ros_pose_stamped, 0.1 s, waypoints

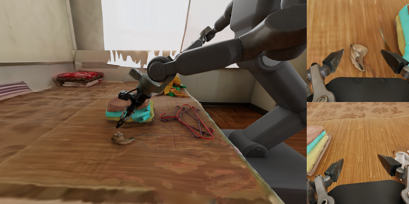R 558 -350 177, 76 10 -65, 14 -99 1, 87. L 657 280 90, 59 -8 -81, -11 -99 1, 88. Camera 473 792 364, 7 -95 -32, -100 -8 1
right_pose: {position: {x: 0.5582, y: -0.3500, z: 0.1771}, orientation: {x: -0.905, y: -0.067, z: -0.420, w: 0.026}}
right_gripper: {position: 0.0871}
left_pose: {position: {x: 0.6568, y: 0.2803, z: 0.0896}, orientation: {x: 0.949, y: -0.052, z: 0.311, w: 0.023}}
left_gripper: {position: 0.0878}

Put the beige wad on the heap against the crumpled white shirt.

right_pose: {position: {x: 0.5582, y: -0.3499, z: 0.1773}, orientation: {x: -0.905, y: -0.066, z: -0.420, w: 0.025}}
right_gripper: {position: 0.0882}
left_pose: {position: {x: 0.6709, y: 0.2809, z: 0.0498}, orientation: {x: 0.951, y: -0.029, z: 0.309, w: 0.008}}
left_gripper: {position: 0.0877}
